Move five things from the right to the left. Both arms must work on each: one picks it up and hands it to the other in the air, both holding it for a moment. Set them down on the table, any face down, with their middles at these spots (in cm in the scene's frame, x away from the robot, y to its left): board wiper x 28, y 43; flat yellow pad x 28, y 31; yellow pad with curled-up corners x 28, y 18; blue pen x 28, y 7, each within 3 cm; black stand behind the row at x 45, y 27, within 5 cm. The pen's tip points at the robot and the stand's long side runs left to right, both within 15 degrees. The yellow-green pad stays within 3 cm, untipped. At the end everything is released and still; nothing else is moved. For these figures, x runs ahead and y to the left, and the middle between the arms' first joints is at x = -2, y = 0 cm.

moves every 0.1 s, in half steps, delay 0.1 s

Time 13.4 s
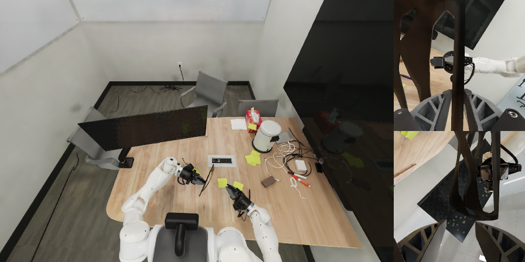C549 R548756351431488571450437441035e584740232 L508753351589517458471450418014e405747315

R554562497460512468500 L389554527532498545490
R554564497462512466500 L389554525532500545490
R554562497462512466500 L391552525532500543490
R554560499462514468500 L389554527532498543490
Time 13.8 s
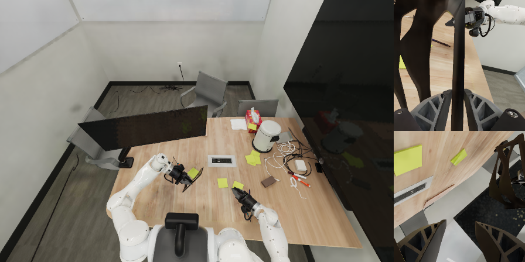C549 R561769352440524577430438464035e588731228 L486765357578552466485463408014e390735315

R554558499462514468500 L389554525532498543490
R554556501462512468500 L389552525532498543490e451444476
R554554503464512466500 L389552525532500543490e455448474
R554552503464512466500 L387554525532500545490
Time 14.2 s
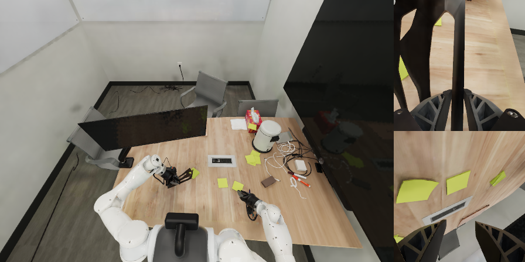C549 R573782352459557571414451489035e591726230 L464776363558579483495482402014e380726310

R552550506464512468500 L389554525532498545490
R553546510466510468500 L393556523530498543490
R553546510466510468500 L395556521528498541490
R551540510469510469500 L403558519526498537490
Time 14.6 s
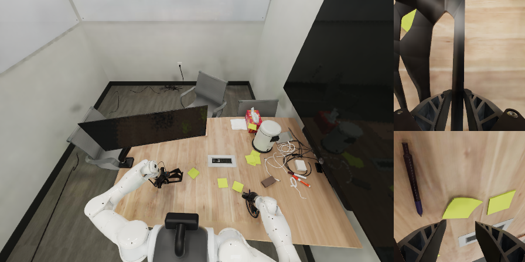C549 R585794352482581555404472510035e597722239 L441788369530595504498505400014e374720304

R549536512471508471500 L409560516524498535490
R543528512477506475500e532436585 L424556510519500529490
R537518514483506477500e526426585 L440550507515500523490
R524516507485502483500 L458536504509498516490
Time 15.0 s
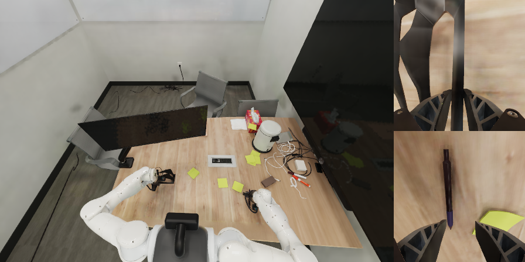C549 R594802353501592539403492522035e602714253 L424799373507598520496521402014e372719300

R516510503489500488500 L470524501506498510490
R510500506496498494500 L482510503504498506490
R504498502 L490504498
hold
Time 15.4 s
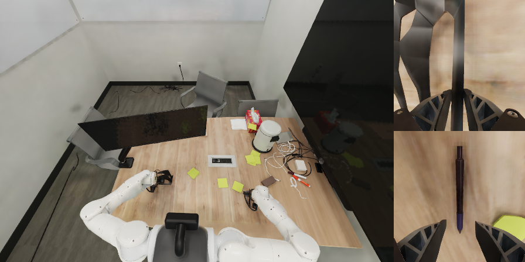C549 R597804353507594534403499522035e604706262 L420804373501597524495524403014e371720299

hold
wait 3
R500508502 L498506502
R500518502 L498514502
R500532500 L500528500
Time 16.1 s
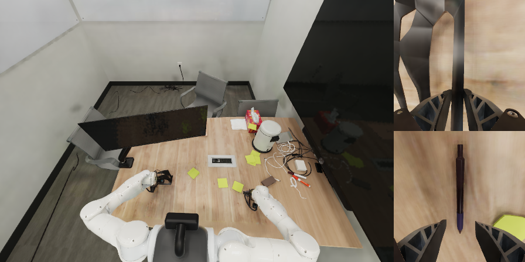C549 R597805354507594534403499522035e604705264 L419804373501597524495524403014e371720299

R500540500498500496500 L502536498
R502538496496498494500 L502534498
R500534492496496496500 L502528498
R500526492 L502518500
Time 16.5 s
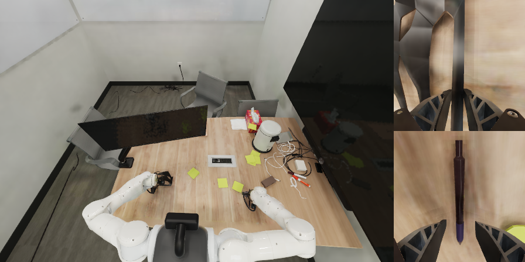C549 R597811354508594535403500523035e604698273 L419810373501597525495525403014e372722299

R500518494 L502512500
R500512498 L502506502
R500508498 L502504500
R500504498 L502502498500502500515
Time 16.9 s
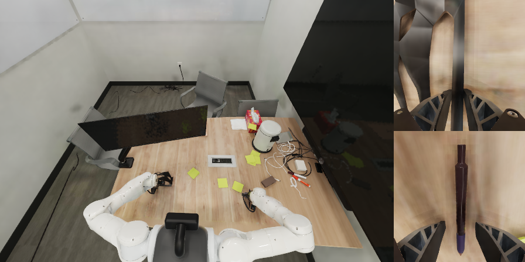C549 R597814354508594534403500522035e603697277 L419812374501597525495525403014e373723300

R500504496 L502502498500502500515
R500504496 L502502498498500498512
R500504496
R500504494
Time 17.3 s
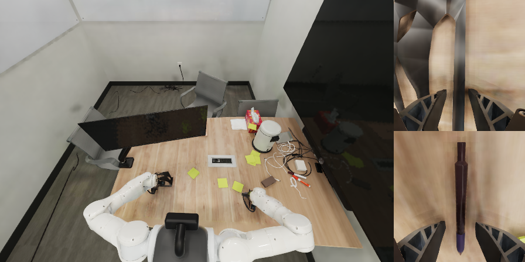C549 R597814354508594534402500522035e603697277 L419812373501597524495524403028e373723299

R500504494
R500504494
R500504496
R500504496
R500504494
R500504494
R500504494
R500504494
R500504494
R500504494
R500502494
R500500494
R500500494498500500465
R500500498498500500465
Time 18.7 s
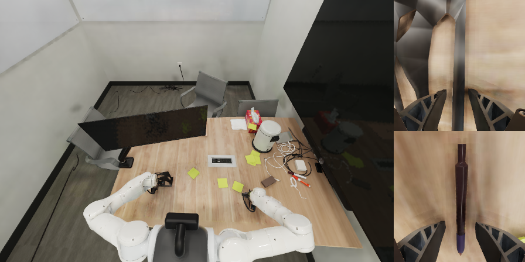C549 R597814354508594534402500522029e603697277 L419812373502597524495524403028e373723300

R502500500500500500478
R502500500500500500491
R502500500500500500491
R502500500500502500492
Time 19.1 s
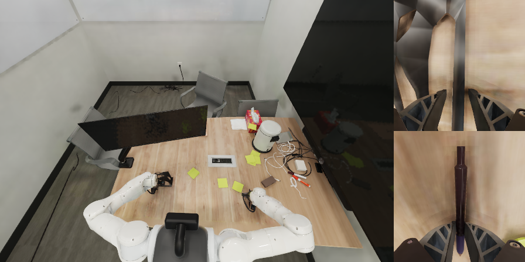C549 R597814354508594534402500522009e603697277 L419812373502597524495524403028e373723300

hold
hold
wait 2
R500494500 L500494498
R500488500 L500486496
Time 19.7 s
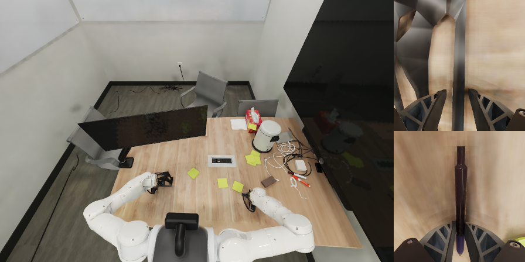C549 R597814353508594533403500523009e603698276 L420812373502597524495524403028e373723299

R492472502504496502492 L504470494500500498500
R486458507508494504492 L508458492500500496500
R468440509518492507492 L531450489495502486500
R455428512526490509492 L549446484493504476500
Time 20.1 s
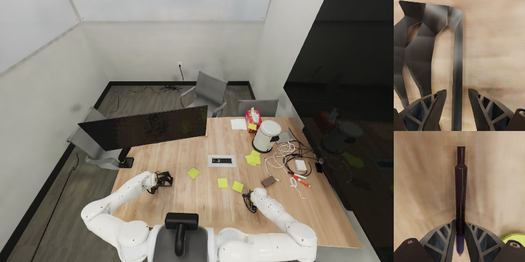C549 R596809352507594534402502517009e604703266 L422806371505597522495522403028e371721298

R435430513535490518492 L573448485488506465509
R430442497535482516492 L587456482486506457509
R427458483535478514492 L595462483484506453505
R427460483535478514492 L599468479482508453500
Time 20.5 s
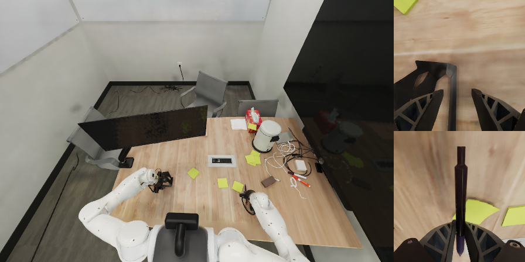C549 R584794355494583556400491503009e599720243 L439797367533594511496513401036e371720298

R427462483533478512492 L601470479482508453500
R429462485535478510492 L601472479482506453500
R429460487535476512492 L599474479482506453500
R429460487533476512492 L601474477482506453500e531552513
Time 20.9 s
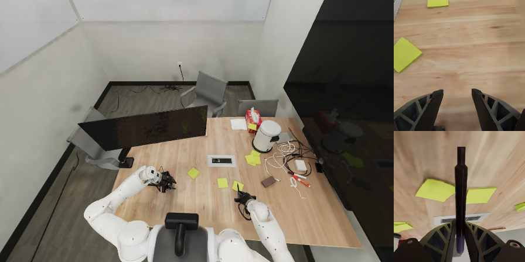C549 R569785353477564573403485482009e593722230 L461790362564577497493502400036e374726301

R432458491535476510492 L601474477482508453500e537560512
R430458491535476510492 L603474477480508451500
R430458491535476510492 L601474479480506451500
R428456493537476510492e486524495 L601474477480506451500
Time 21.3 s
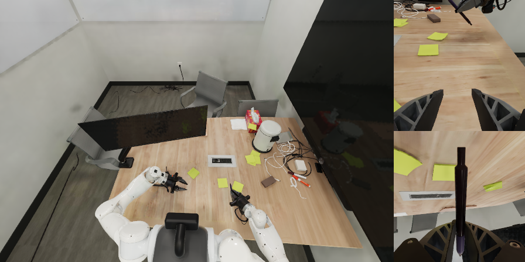C549 R554776351459542581409485461009e590723226 L482783357586548484486492401036e382737304

R432454495537476510492e488530501 L597474477482508453500
R436450499537476510492 L595476477482508455500
R440454501535478510492 L589478482482506461500
R442458501532480508492 L583480482484504463500
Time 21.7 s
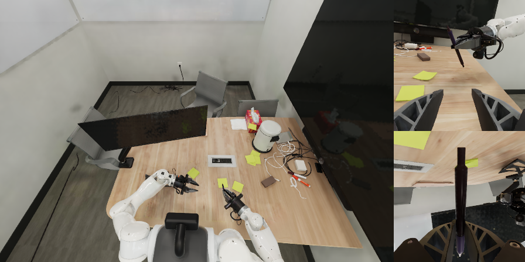C549 R540768349442517580418490443009e588727226 L502777353596514474476486404036e395748307

R450462500526482507492 L575480482489504471500
R458466502522484505492 L571484481489504478500
R472476503516488503492 L561484483493502486500e548526498
R482482503512492501492 L553488483496502494500e538520496
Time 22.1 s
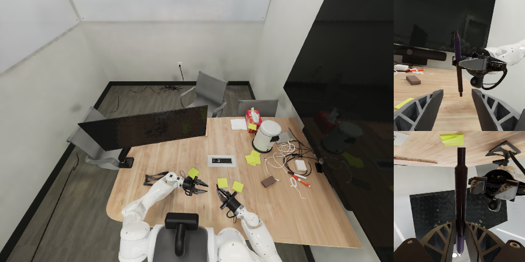C549 R531762348433501574426496433009e588732230 L517772349596492472471484406036e407755308

R492488502508496500492 L538490492
R496492502 L526492495
R498494502 L512498495
R498496500 L504500496
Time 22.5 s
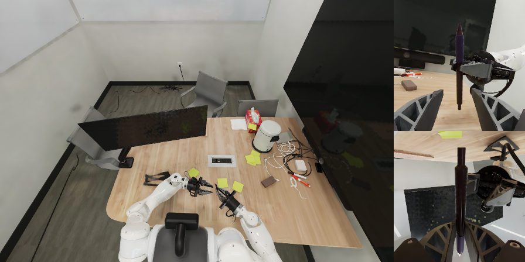C549 R529761348431498573427498431009e588733231 L524770348595490471470483406036e412757308

R498496500
R498496500
R498496500
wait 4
L510500498
L520498495
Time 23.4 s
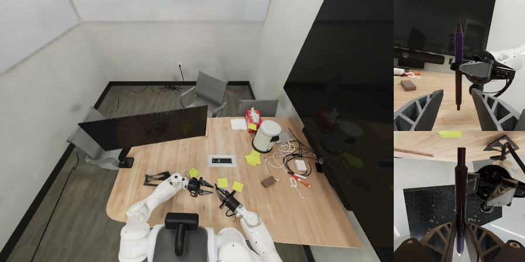C549 R529760348431498572428499431009e588733231 L525771347595491471470483406036e412757308

L533490488
L539486486500500496500
L529488489
L520494493
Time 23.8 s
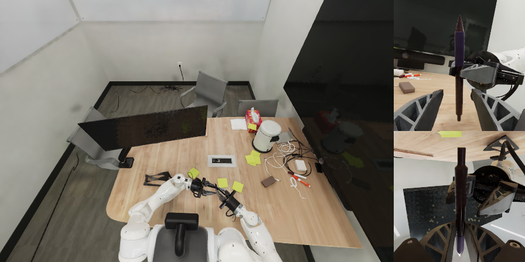C549 R529760348431498572428499431009e588733231 L531769346595490472470483406036e415758308

L510496498500500500465
L506498498500502500465
L502498500500502500479
L500498500500500500492
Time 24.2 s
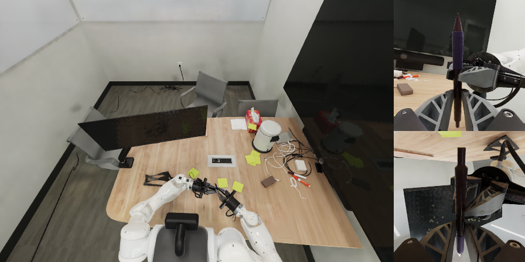C549 R529760349431498572428499431009e588733231 L532769345595490471470483406009e416758309

L500498500500500500492
L500500500500500500492
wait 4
R500500500498500500527
R500500500498500500527
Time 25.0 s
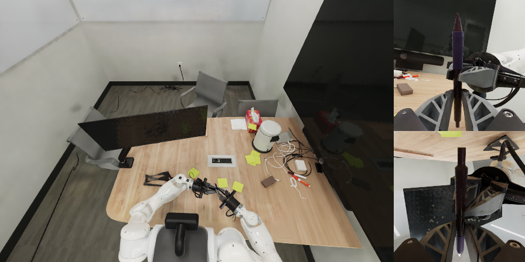C549 R529760348431498572428499431012e588733231 L532769345595490471470483406009e416758309

R500500500500500500521
R502502500500502500504
hold
hold
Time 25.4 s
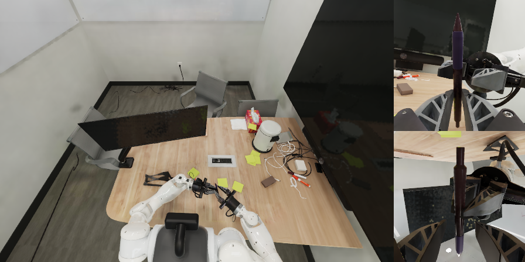C549 R529760348431498572428499431035e588733231 L532769345595490471470483406009e416758309

hold
R504498498 L494500502
R510496494 L488502503
R516502493494502498540 L474510507506502504492
R518510495488506495540 L462516508512506507492
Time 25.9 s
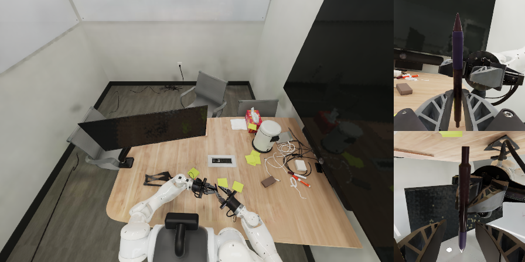C549 R530760348432498573427499432042e588732230 L531769345595490470469483406009e415758309

R520526505479512489531 L454520508521512513492
R521538513471516485512 L450524506529516517492
R517548525465520482500 L448526506535520520492
R516554535461524480500 L448526502539522524492
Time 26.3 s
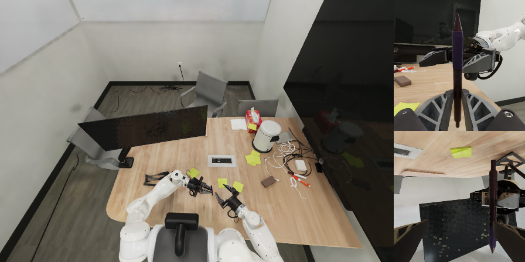C549 R535766351441517579420494441079e589729229 L522773345592505460460495408009e411753313

R514552539461524480500 L450524502541524524492
R510548542463522480500 L450522500541524524492
R510546546463520480500 L450524502541524524492
R512542549465520480500 L448524500541526524492
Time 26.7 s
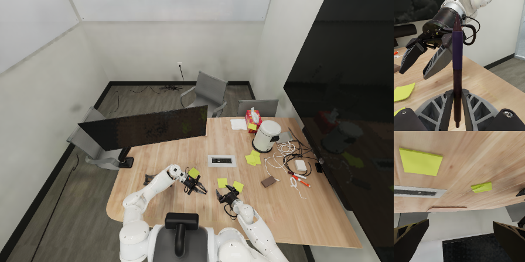C549 R540780357461549578409490460079e593729237 L512779345580533451445513418009e407745319

R517536555467522478500e504552592 L450522500541526524492e473450525
R519532561467522478500e483576597 L450522500541524524492e471446523
R515522569471524479500 L448524502543524526492
R515518573473524481500 L448524500541526524492
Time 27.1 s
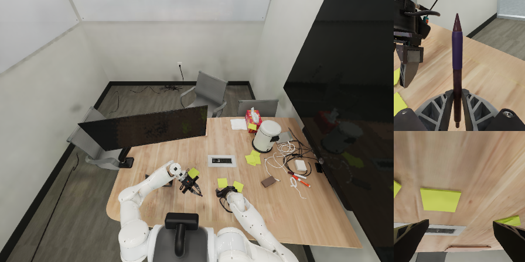C549 R544794363484577562402497478079e593739254 L502785345563561452428523435009e403737323

R505520568473522485500e454560620 L450522498539526524492
R501524562473522487500e476512629 L448522498539526524492e476454509
R513514555477518485500 L450522498541526524492e474452509
R512506551483514487500 L446524501541526526492
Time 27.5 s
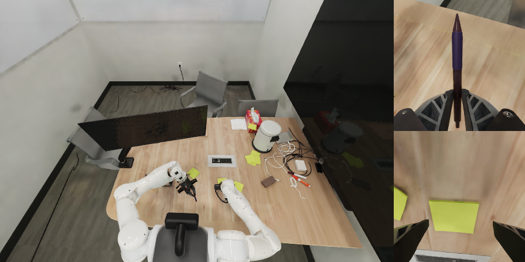C549 R547803372503591542400506494079e585750275 L492790346542583464413526457009e399730325

R502506534490508492500e487490563 L450522496539524524492
R499504524494506496500 L450522496539524524492
R507496516 L452524496537524522492e482468501
R500496508e515476517 L454526496535524522492e486468503
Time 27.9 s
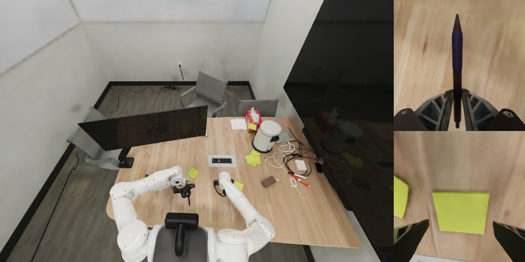C549 R548805377510593534401511500079e582749286 L482795346522597486404519480009e395724325

Re523468515 L454528498535522522492
R514494505 L458530494531520521492
R512492505 L466530492525518517492
R506498502e515474511 L470528493521514513492
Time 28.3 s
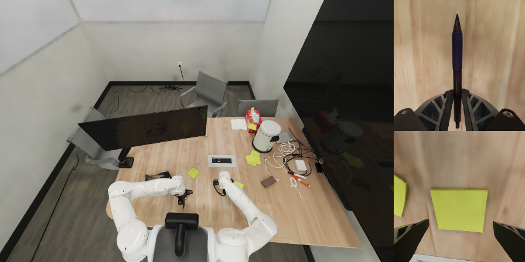C549 R548804378510593535401511500079e584745289 L473801347506599508400506499009e393721325

Re519466515 L478522493512508509492e498484504
R510494506 L484516493506506506492e502480508
R504496504 L494506500504504504492
R500504498e508484508
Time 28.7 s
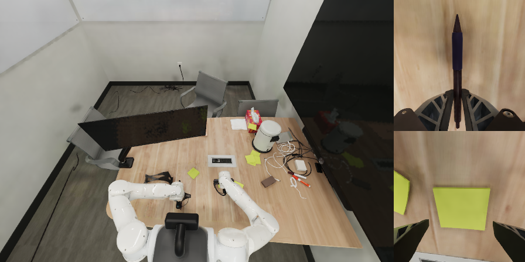C549 R548804378511593535401511500079e586742290 L469805346501599517400500505009e393719325

R498504496e508484508
hold
hold
hold
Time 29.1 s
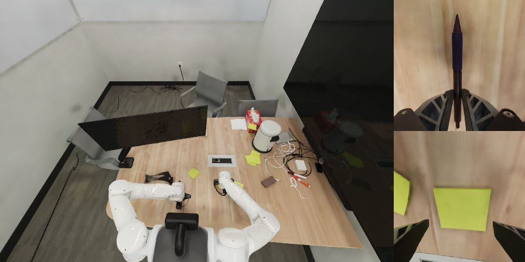C549 R548804378511593535401511500079e587741290 L470805346501599517400500505009e393719326

hold
hold
hold
hold
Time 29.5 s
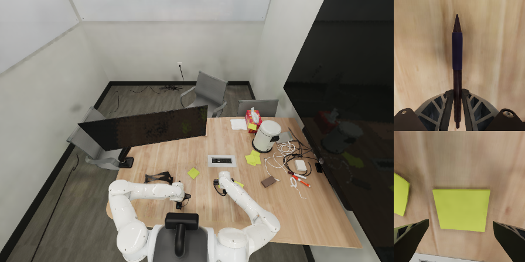C549 R548804378511593534401511500079e587740290 L469805346501599517400500505009e393719326

R498514502 L498514500
R498528502 L498528500
R496538500 L500536496
R494538498e500492510 L502536496
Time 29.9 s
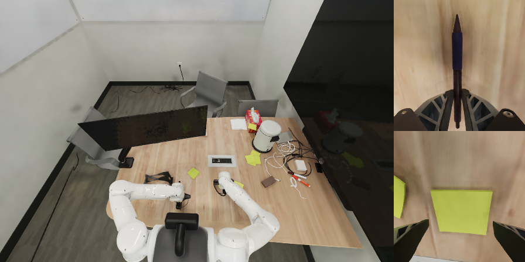C549 R548807379511593535401511500079e587741291 L469808347501598518400500505009e394720325

R500528498e507484512 L502528498
R514508505 L502522498
R520502505 L502512498
R516504501500498502500 L502504496e502490506
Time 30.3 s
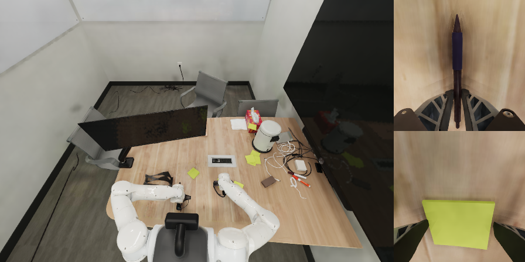C549 R548812379510593535401511500079e587739292 L469813347500598517400500505009e395722326

R516504501498496506500e516476499 Le502488506
R518506499498498508500e518472499
R518504501500498508500
R516504503500498506500
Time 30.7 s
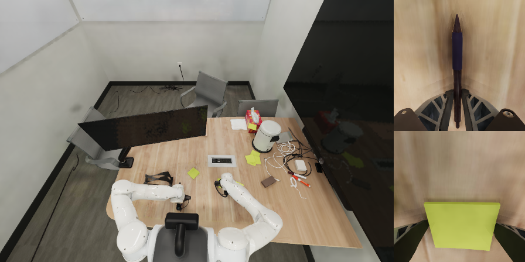C549 R550813379503594535400505497079e590736291 L469813347500598517400500505009e395721326

R510504502498498506500
R504504500498498506500
R504504500500498502460e506486504 L500500498500502500516
R504502500500500500460e504488504 L500500498500500500516
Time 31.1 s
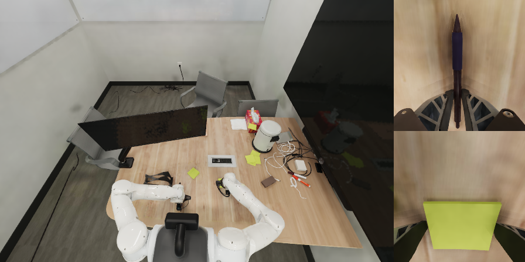C549 R551813379498594535400500495077e591734290 L469813346501598517400500505011e395721326

R504502498498500500460 L500500500500500500512
R504502498498500500460
R504504498498500498460
hold
